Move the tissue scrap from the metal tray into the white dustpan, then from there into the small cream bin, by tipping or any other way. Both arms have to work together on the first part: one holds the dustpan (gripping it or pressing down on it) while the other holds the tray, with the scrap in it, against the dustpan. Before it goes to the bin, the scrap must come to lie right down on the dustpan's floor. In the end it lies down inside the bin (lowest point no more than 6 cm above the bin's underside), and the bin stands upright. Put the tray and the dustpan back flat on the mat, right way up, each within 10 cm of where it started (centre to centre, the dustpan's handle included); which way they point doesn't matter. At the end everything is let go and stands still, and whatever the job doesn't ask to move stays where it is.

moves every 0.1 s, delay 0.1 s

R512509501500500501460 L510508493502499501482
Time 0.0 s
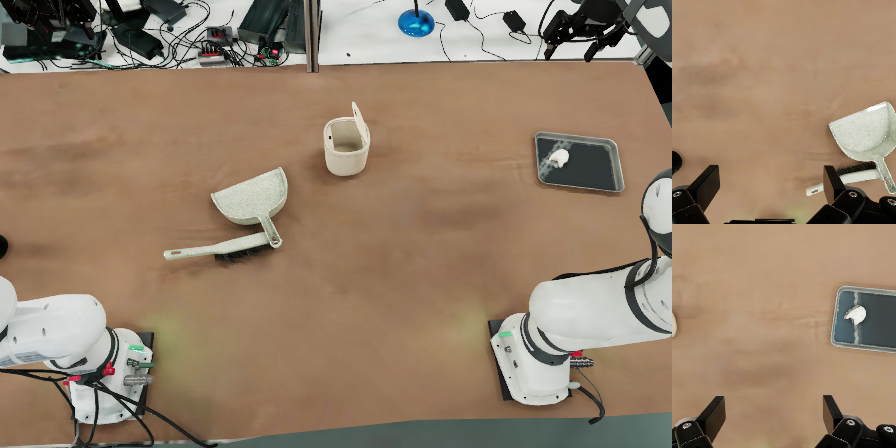C565 R626666426495600500600505499084e628611308 L366657427501600500600499506085e364615313

R524518501500501502460 L520516485504498502482
R534525502501501503460 L529524478507496503483
R528521502501500503467 L525518476506496502500
R528521502501500504482 L525518470506496503500
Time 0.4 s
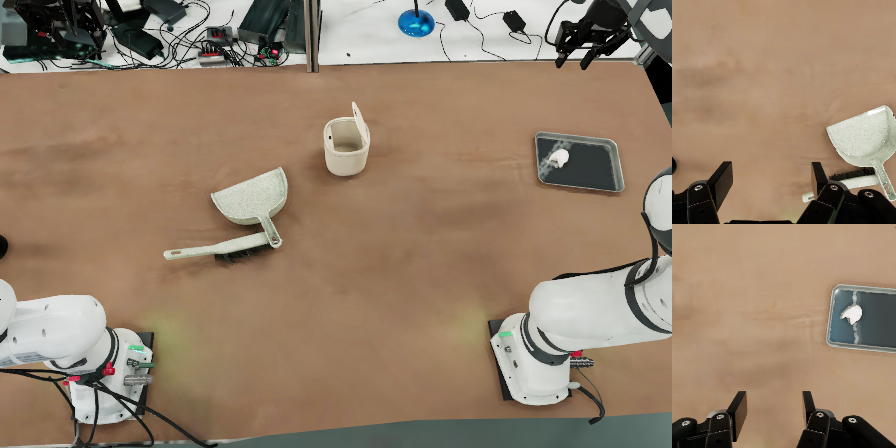C565 R632670426494600500600506498047e629611308 L371661426499600502600500507067e365614309

R527521502501500505492 L525519468507495503500
R530524503502501506500 L528524467509495502500
R522519503502501505500 L522519473507496502500
R524520503502501505500 L522520471507495502500
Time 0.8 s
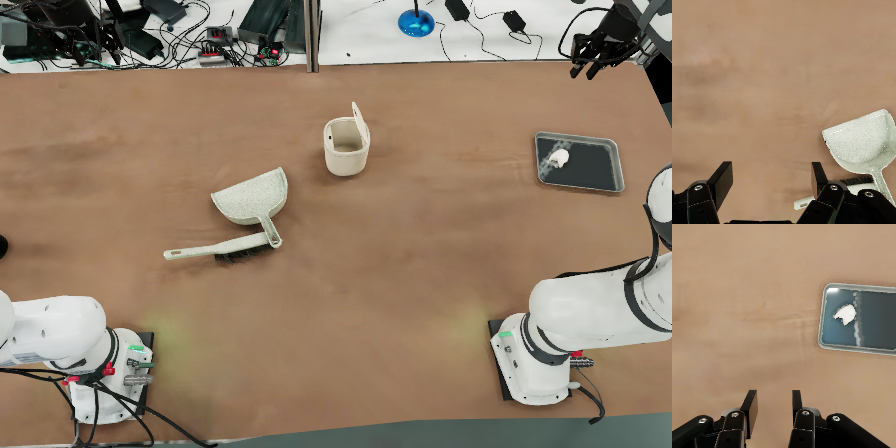C565 R642677426492600500600508497033e630611309 L379667420496600508600503509067e368612298

R525521503502500505500 L524521471507495502500
R530524504502500506500 L528524470509494502500
R522518503502500505500 L522519475507496501500
R524520504502501505500 L522519473507496501500
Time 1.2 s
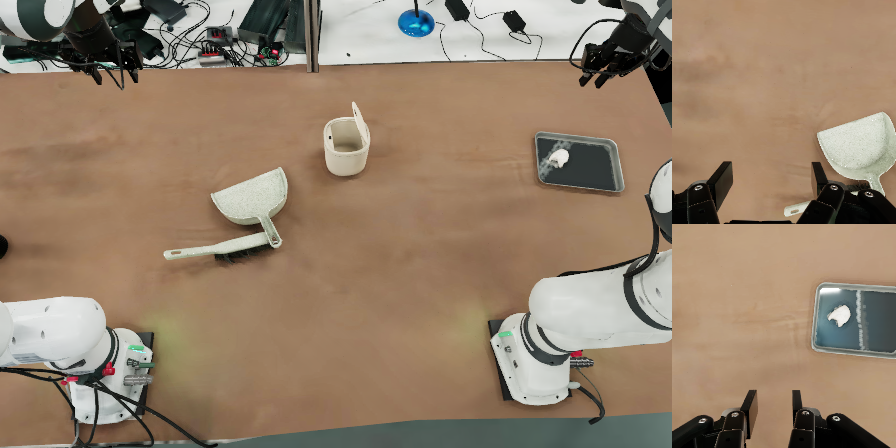C565 R651684427489599500599511496033e632611310 L387673414493599513599505513067e370611289

R526521504502501505500 L522519473508495501500
R530524505502501506500 L527522472509494501500
R523518504502500505500 L521517476507495501500
R525520505502501505500 L522518474508496501500
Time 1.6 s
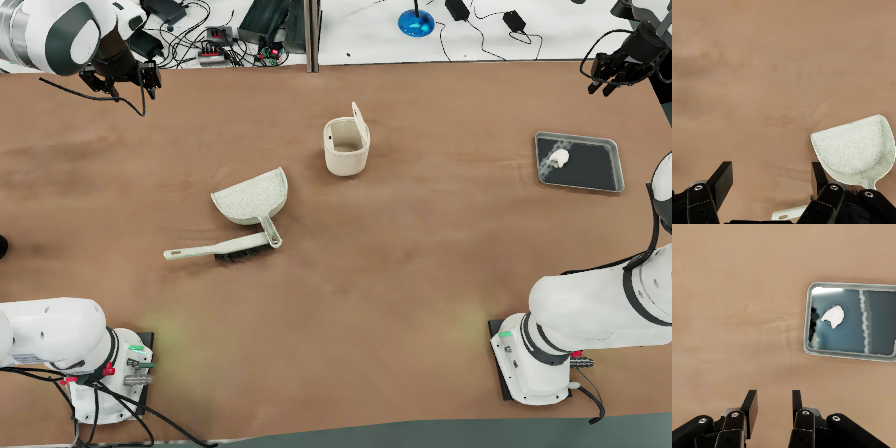C565 R659690427486599501599514495033e634612313 L395680408491598518599506516067e372611281

R526521505502501505500 L522518474509496501500
R531524505502501506500 L526521472510495502500
R523518505502500505500 L519516476507496501500
R526519505502500505500 L519516475508496502500
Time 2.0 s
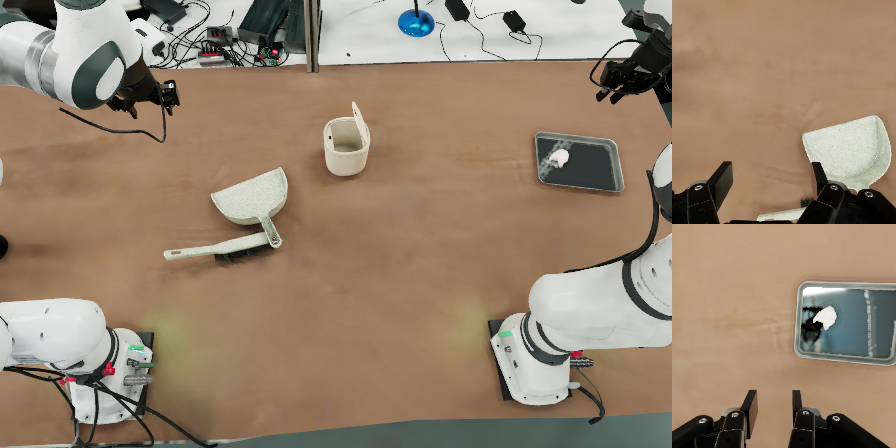C565 R668697427482598501598518494033e636613317 L403686402489597524598507519067e374612274

R527520507502501505500 L520517476509495501500
R532522508502501505500 L524520474510495501500
R526515508502501504500 L517515479508496501500
R528516509502501504500 L518515477508496502500
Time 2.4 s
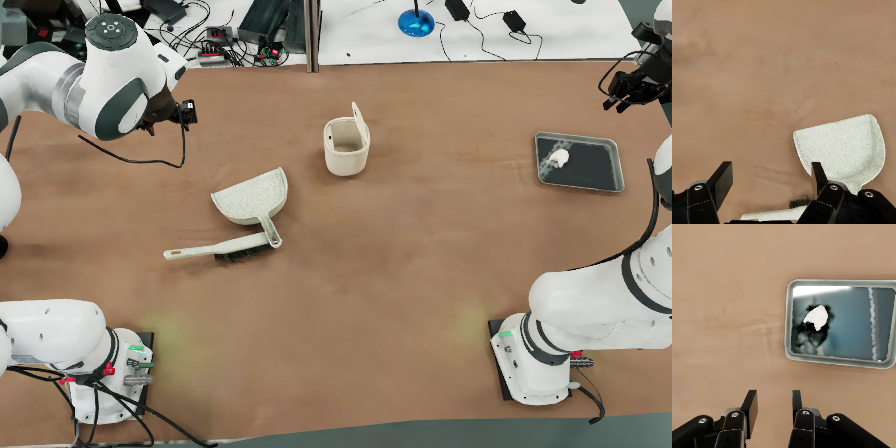C565 R676704427479598501597521493034e638615321 L411692397487595529597507522067e375613268

R530517511502501504500 L519516478509495502500
R535521511503501505500 L523519475511495502500
R528515511502500504500 L516514481509496502500
R530517511502500504500 L515514480509496503500
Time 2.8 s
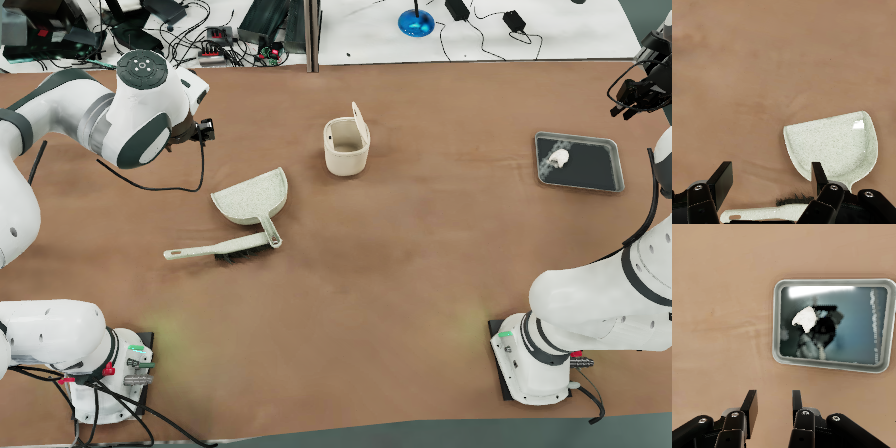C565 R686712427475597502597525492033e642617327 L421700390485593534596506526067e377614264

R531518512502500504500 L516514480510496503500
R535521512502501505500 L520518478511496503500
R528515511502501504500 L513512484510497503500
R531517511502501504500 L513513483511497503500
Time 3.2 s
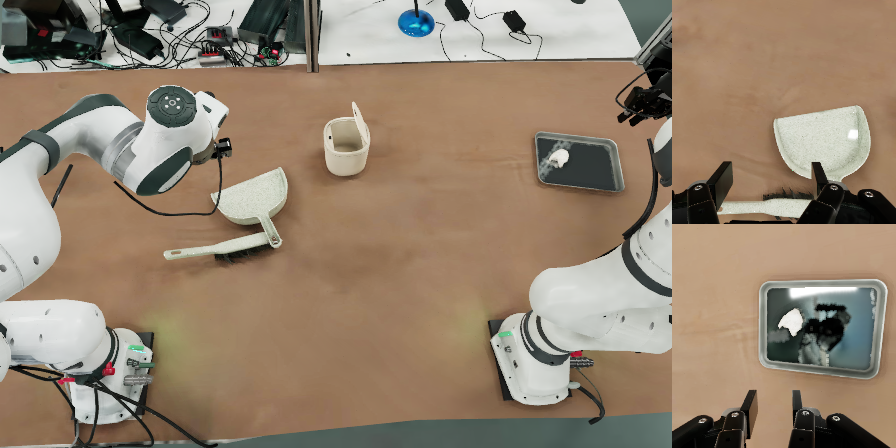C565 R693717427473596502596527491033e646620332 L427705384483591537595506529067e379616261

R532518511502500505500 L514513484511496503500
R536521511502500505500 L519516481512496503500
R528515509502500505500 L512511487511497503500
R529516509501500505500 L513511487511497503500
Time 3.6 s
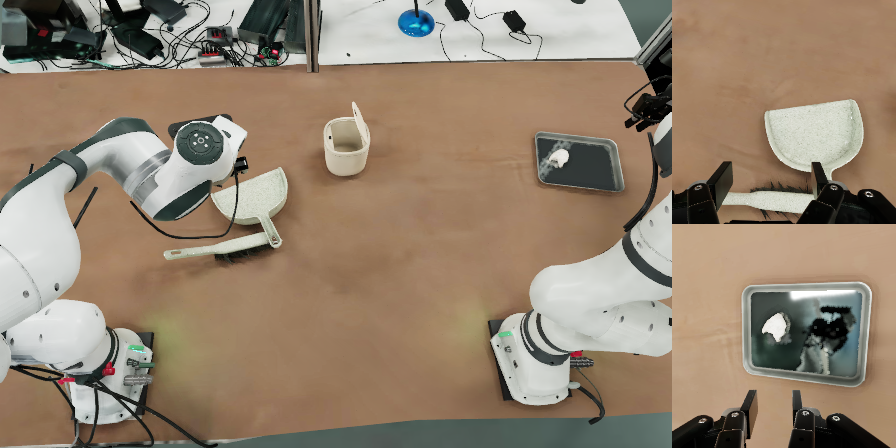C565 R703724428471596503595529491034e651625337 L435712378481589542595505532067e381617258

R530517509501500506500 L513512488512496503500
R535519509502501506500 L518515487513496503500
R528514509502500505500 L511510492511497503500
R530516508501500505500 L513511492511497503500
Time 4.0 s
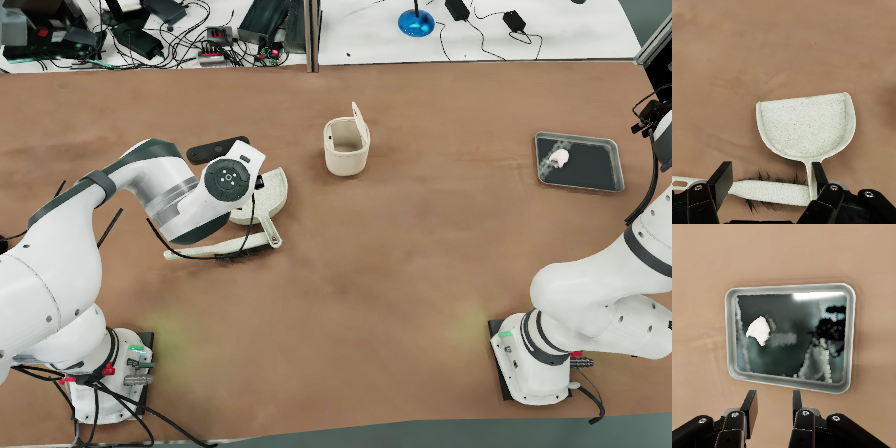C565 R711731429468595504594532490033e656631342 L443718371479586547594504535067e384618256

R531518509501500505500 L515512492512497503500
R535520510502500506500 L520515489513496503500
R527515510502500505500 L515509494512497503500
R529517510502500505500 L518508494512497502500
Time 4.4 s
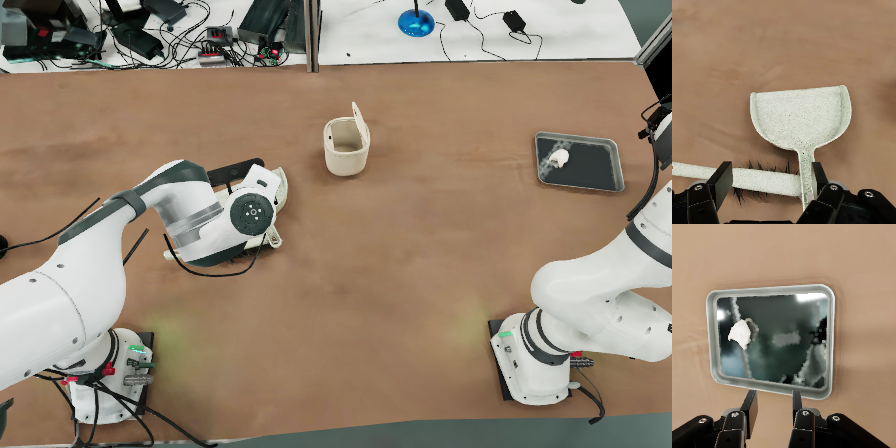C565 R720737429465594503593535489033e663638347 L449725365476582551593504538067e388620255

R530519510502500506500 L521508495513497502500
R534521511502500506500 L526512492513497502500
R531529511502500506500 L525521494513497503500
R527536512503500506500 L521527499513498503500
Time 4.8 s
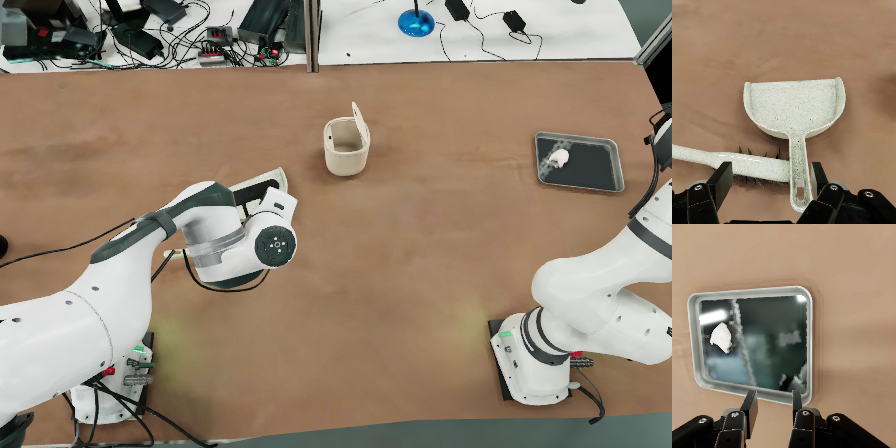C565 R729744429462592503592538487034e670647350 L456731359473579555591502541067e394623253

R520538513503500505500 L517528504512498503500
R513528512503500505500 L511519509511498502500
R504521512502500504500 L506516514509499501500
R497514511503500503500 L503513515507499500500
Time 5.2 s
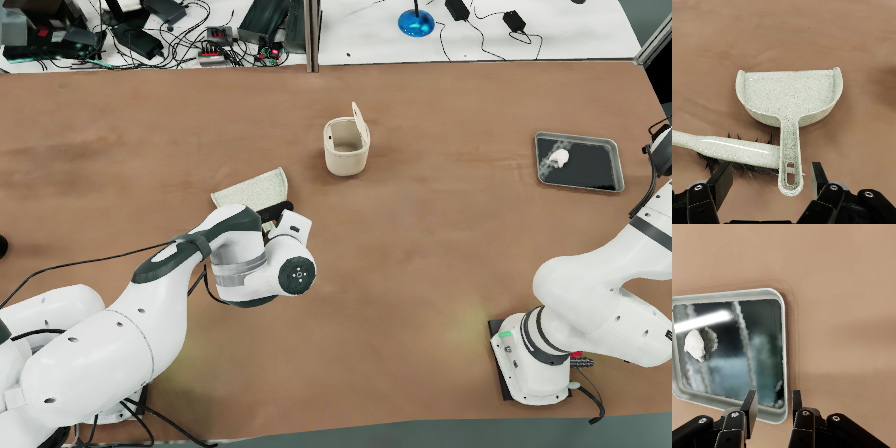C565 R735757430459591504590541487034e677658353 L460741356471575559591502542067e403628252

R494511510503500502500 L502514515506500500500
R494509510503500502500 L502513514505499500500
R495508509503500501500 L502512512505499500500
R495508507503500501500 L502510511505499499500
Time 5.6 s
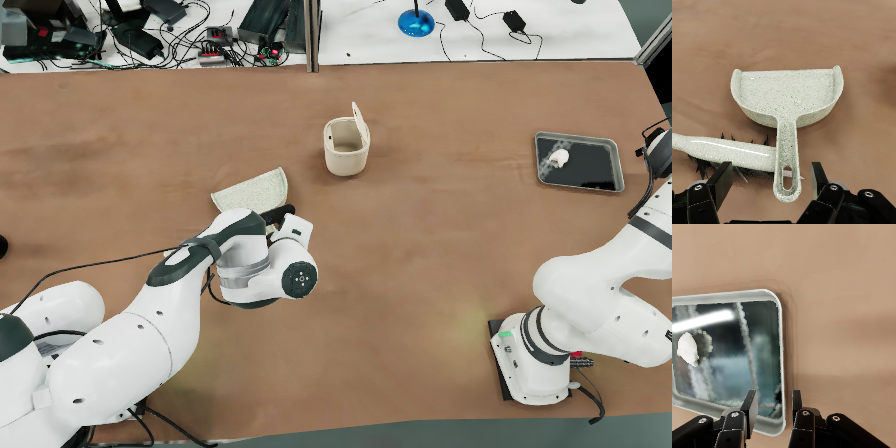C565 R733761431458591503590542487034e678662354 L460746358470574561591502542067e407631252

R495508507503500501500 L503508510505499499500
R495508506503500501500 L503507510505499499500
R494508506503500501500 L502508510504499499500
R494508506503500501500 L502508510504499499500
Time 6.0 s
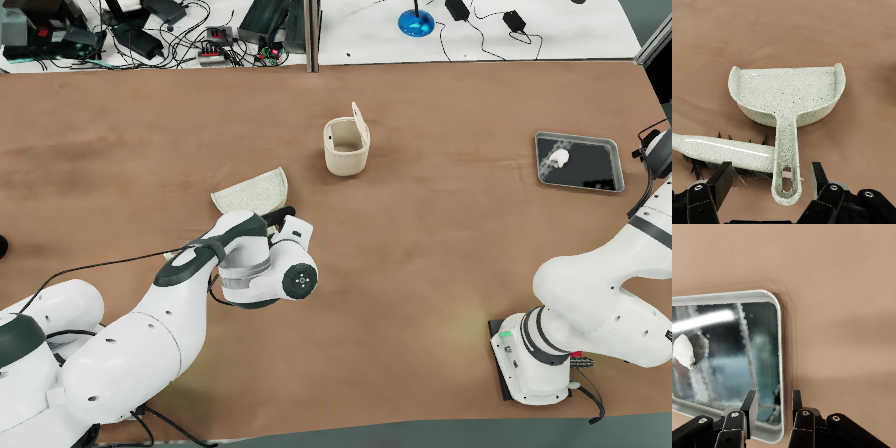C565 R733764432458591503590542487034e678663354 L460749359470573561591502542067e409632252

R495505506 L502506509504499499500
R496502505 L503503509504499499500
R497500505 L503501508504499499500
R497499505 L504500507504499499500
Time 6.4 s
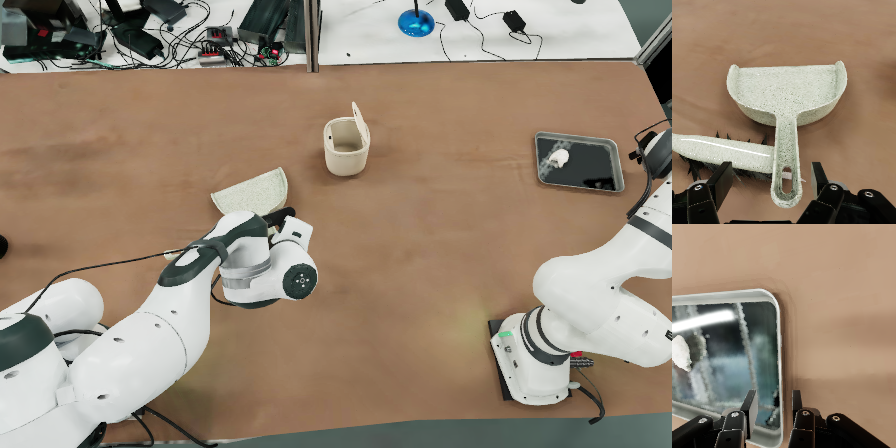C565 R732766432458591503590542487034e678663355 L460751359470573561591502542067e410633252

R497498505 L504499507504499499500
R497498505 L504499507504499499500
R498498504 L503499507504500499500
R498498502 L502499506503500500500
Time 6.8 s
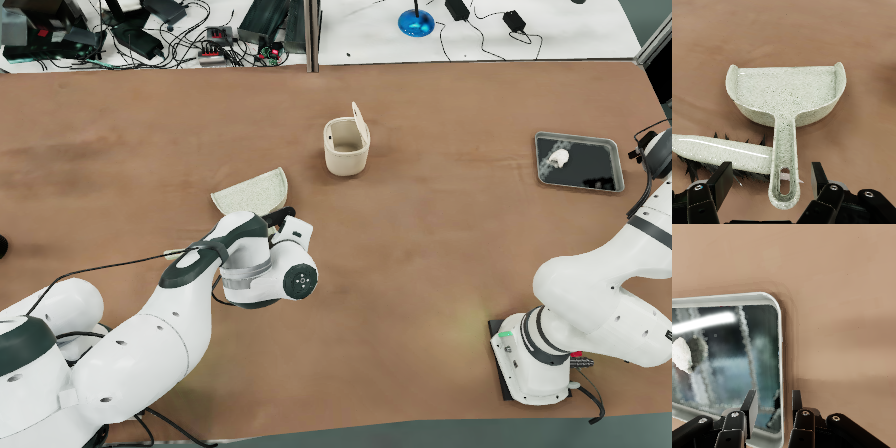C565 R732766433457590505590543488034e678663355 L460751360470573562590501543067e411634251

R498498501 L501499503
R499498500
R499498500
R499498499
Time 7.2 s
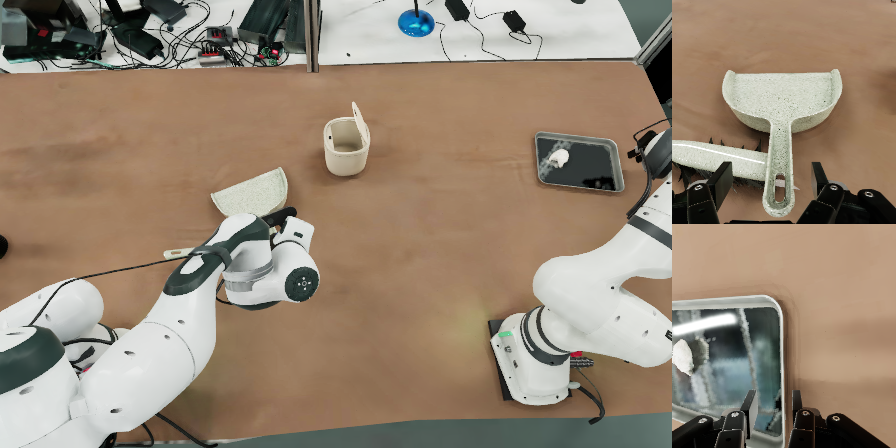C565 R731766433457590506589543488034e678663355 L461751362470570564590500543067e413637249

R499498499
R499498499
R499498499
hold
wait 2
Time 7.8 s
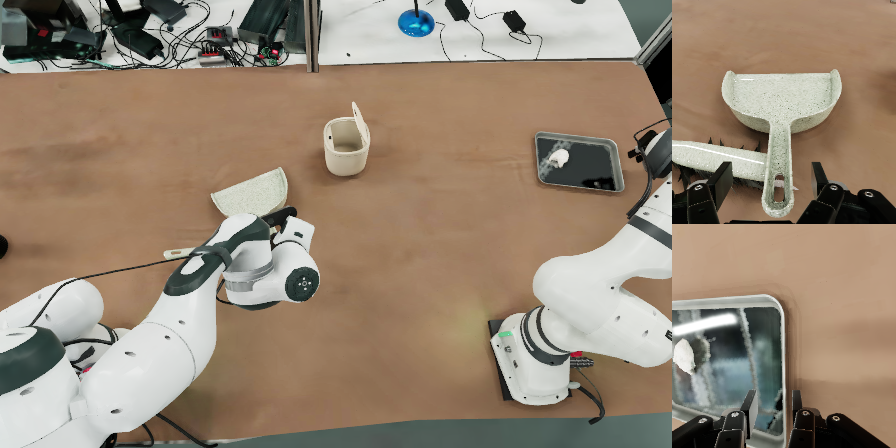C565 R731766433457590506589543488034e677663355 L461751362470570564590500543067e413637249

hold
hold
hold
hold
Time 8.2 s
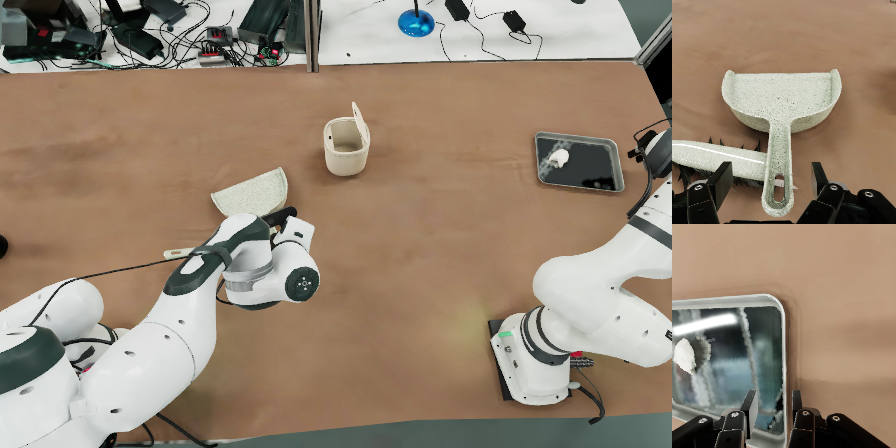C565 R731766433457590506589543488034e677662355 L461751362470571564590500543067e413637249

hold
hold
L498500500
L498501500
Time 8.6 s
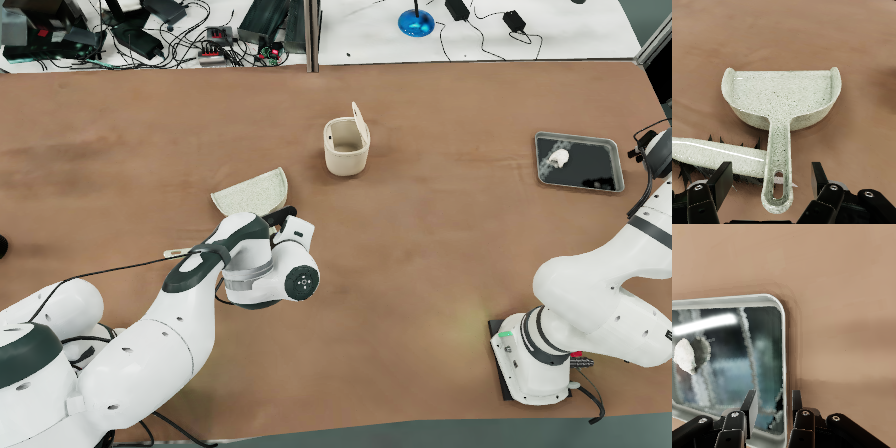C565 R731766433457590506589543488034e677662355 L461751361470572563590499543067e412636250

L498501501
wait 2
R500503501 L500503500
R500505502 L500506500
R499507502 L500509500
R499510502 L501511500
R499512502 L502512501
R499512503 L503511502
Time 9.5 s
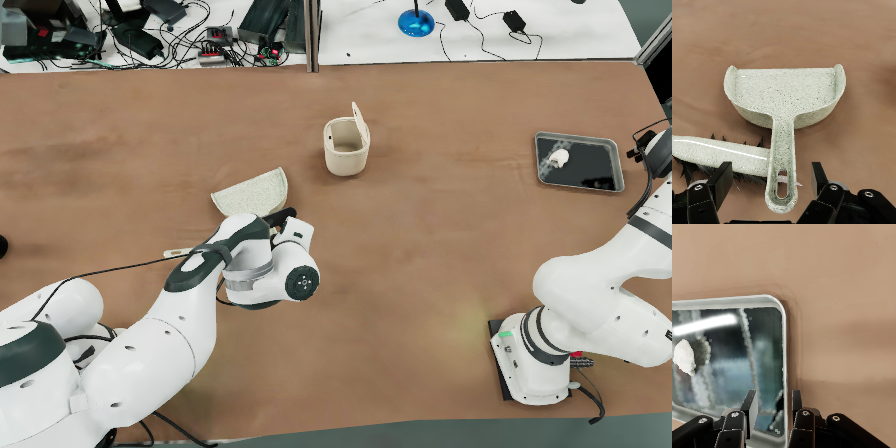C565 R730766433457590506589543488034e677662355 L460753361469572563590501543067e413636251

R500513503 L505511502
R500514504 L507511503
R500515503 L508511503502500498500
R500515503 L508511504503500498500
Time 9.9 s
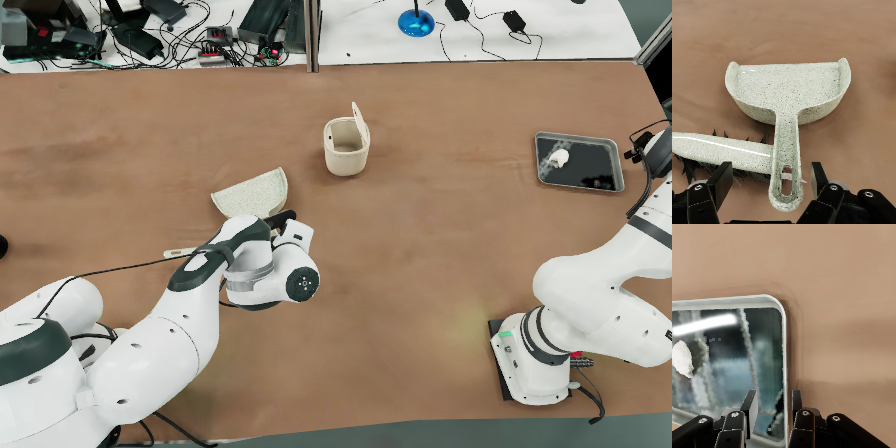C565 R730768434457590506589543488034e677663355 L459755360468572562590503543067e414636252

R499515503 L508511505503500498500
R499514504 L508511506504500498500
R499514504 L508511507504500498500
R499514504 L509511508504500498500
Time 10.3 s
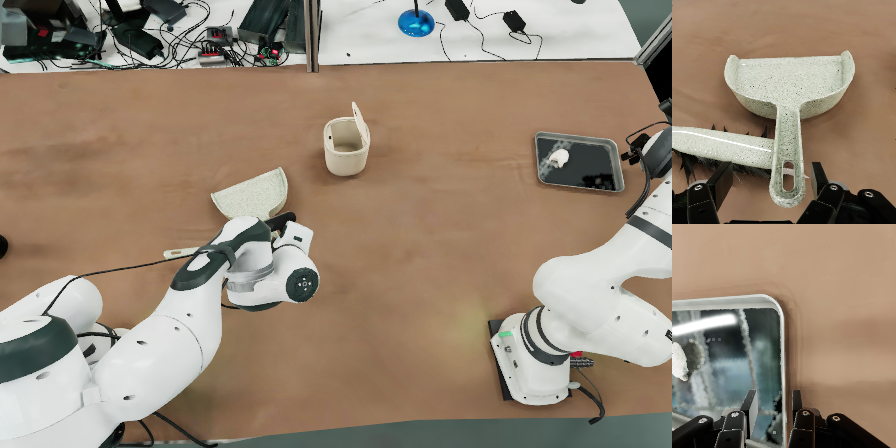C565 R729771434457590506589543488034e677664356 L459758359468573561590503543066e415637252

R499514503 L509511509505500498500
R499514503 L508511509505500498500
R498514503 L508512510505501498500
R498513503 L508511509505501499500
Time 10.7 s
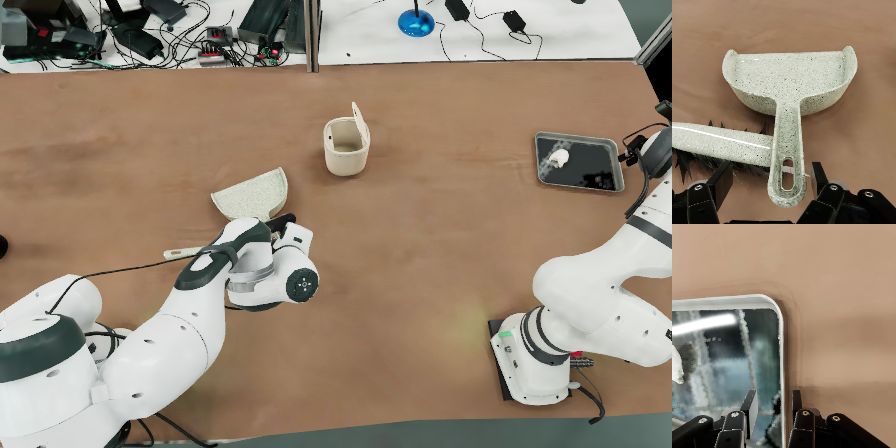C565 R728773434457590505589543488034e677665356 L459761360469573560590502544066e417638253

R498513503 L508512510505501499500
R498514503 L507512509505500499500
R498513503 L508511510504500498500
R498513503 L508509509504500498500
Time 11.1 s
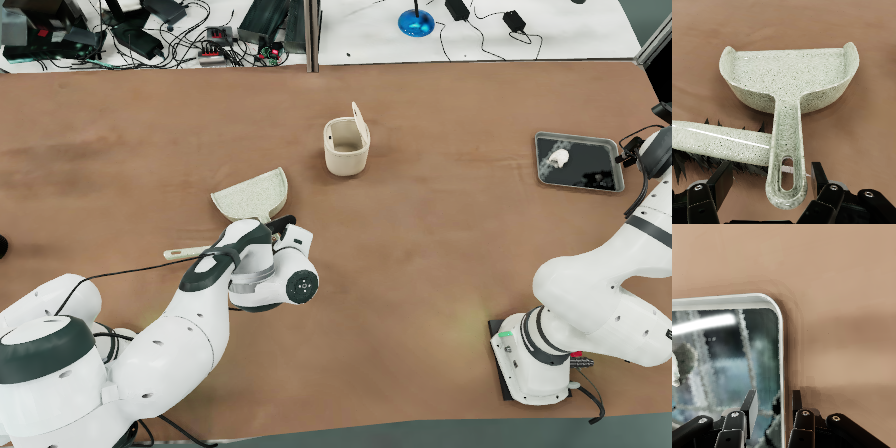C565 R727775435457590505590543488034e677665356 L459763360468573561590503544066e418640253

R498513503 L508506509504500498500
R498513503 L508504508504501498500
R498513503 L509504507504501498500
R498514503 L509503506504501499500
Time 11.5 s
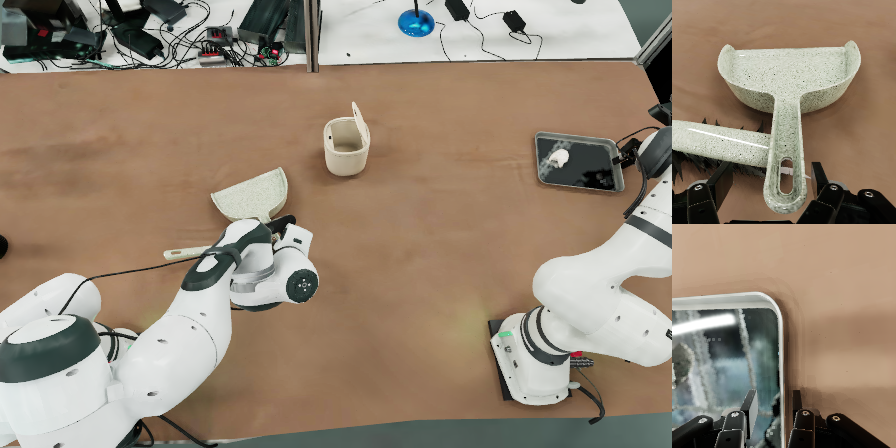C565 R726777435457590505590543488034e676666357 L459764361469573561590502544066e419641253

R498514503 L508504506504501499500
R498514503 L507503506504500499500
R498513503 L504502505504500500500
R498513503 L502501504
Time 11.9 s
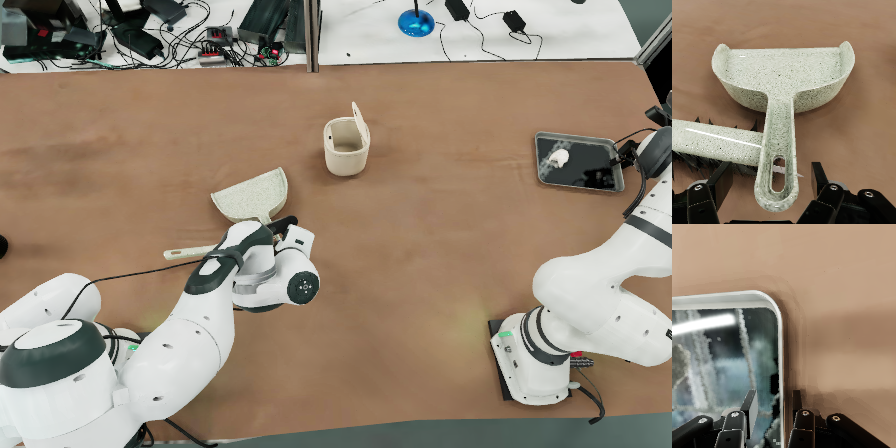C565 R725779435457590505590543488034e676666357 L460765362470572562590501543066e420643252

R500500500 L500500500500500500500
L500500500500500500500
hold
L499499498
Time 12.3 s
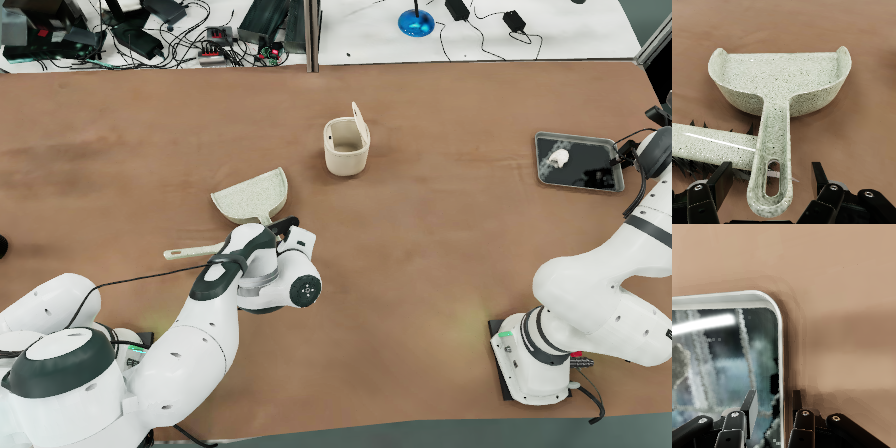C565 R725779435457590505590543488034e676666357 L461766363469570564590500543066e422645251

L499499498
L499499498
L499499498
L499499498
R503502499500500500490 L500499497498500499490
R506503498500500500490 L500499497497499499490
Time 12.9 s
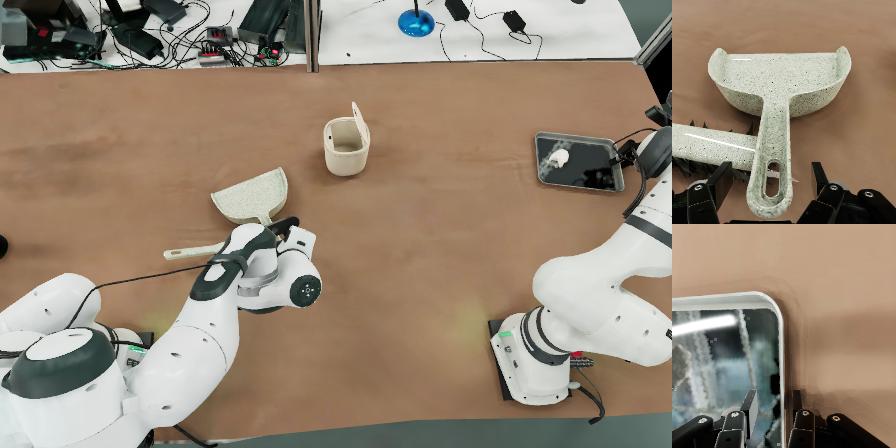C565 R725779435457590506589543488033e676666357 L461766363469570564590500543066e422645251

R506504498499500500483 L499500497497499499481
R505505499499500500492 L499501497498500499490
R503505500500500500476 L500501496498500499460
R503505501500500501483 L500501496498500499460
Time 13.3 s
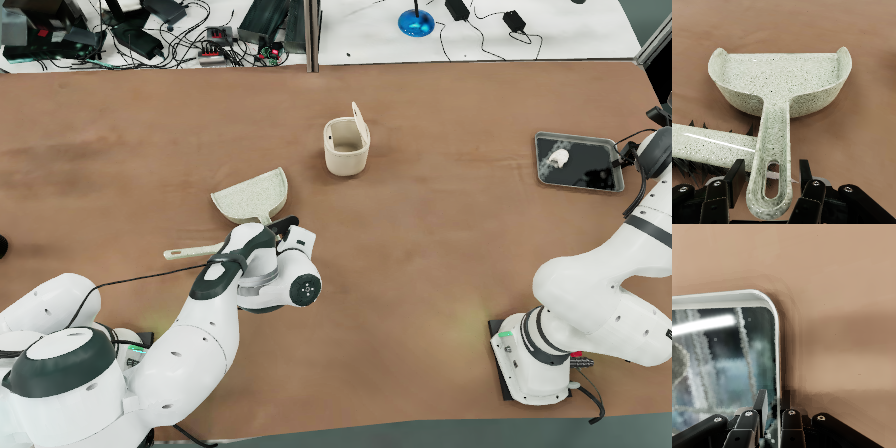C565 R726779434457590506590543488015e676666357 L461766363469570564590500544046e422645251

R503505501500500501485 L499501496498500499460
R503504501500500501493 L499501496498500499472
R503504501500500500493 L499501496498500499472
R503504501500500500493 L499501496498500499472
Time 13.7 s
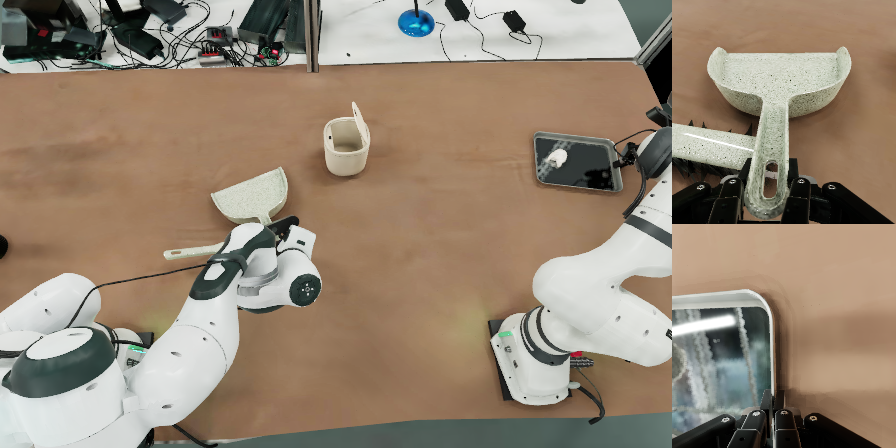C565 R726779434457590506589543488006e676666357 L461766363469570564590499543028e422645251

R503503501 L499501496
R503503501 L498501497
R503503501 L498501498
R503503501 L497501499
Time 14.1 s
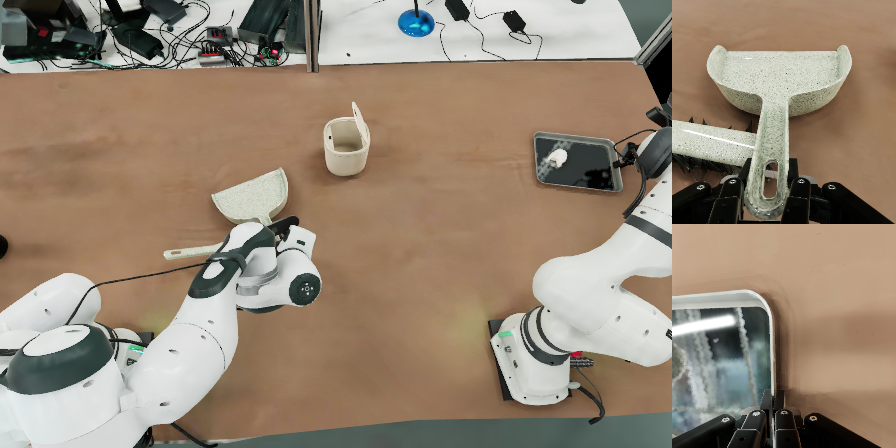C565 R726779434457590506589543488006e677666357 L461766362470571563590499544028e421644252

R502503501 L501488500
R502503501 L505475500
R501503501 L508461500
R501503501 L510450500
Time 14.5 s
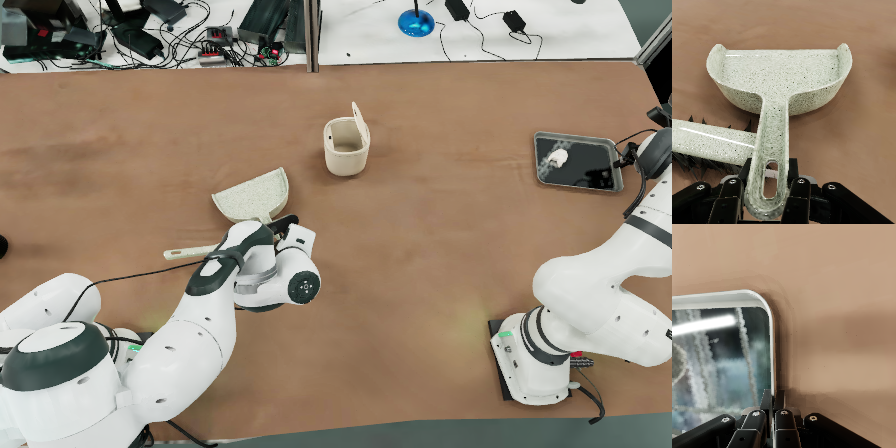C565 R727779434457590506589543488006e677667357 L462764362471573563590497544028e420642252

R501503500 L512444499500501504490
R501503500 L510457499500501504490
R501503500 L511456500501502505490
R501503500 L512453503502502505490
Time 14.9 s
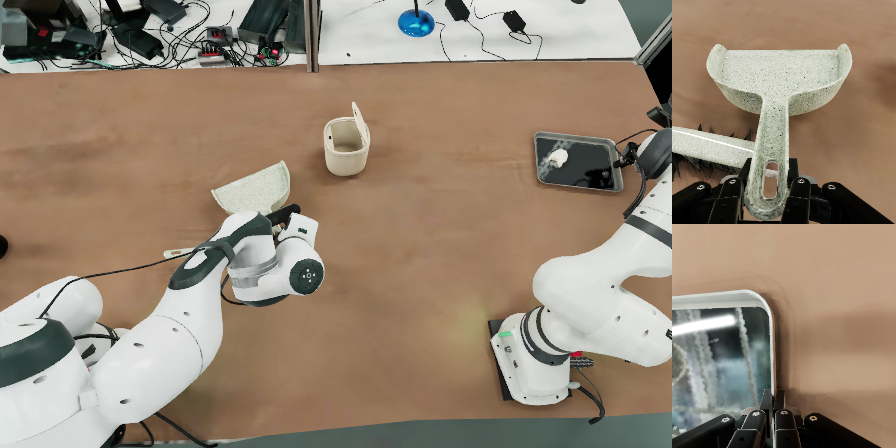C565 R727779434457590506589543488006e677667357 L465752362472575560589497545028e414637252

R501503500 L513445504503502505490
R501503500 L512454504504502505490
R501503500 L512452503504502505490
R501503500 L512450503504502505490
